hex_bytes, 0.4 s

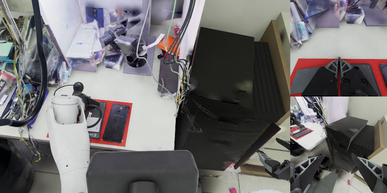R 395 703 268, -34 58 74, 91 0 42, 82. L -223 861 532, 6 76 65, 100 0 -9, 0. Camera 872, 2 85 53, 100 -2 0

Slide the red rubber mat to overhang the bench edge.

8008008008008008000007C58037E0800800800FFF
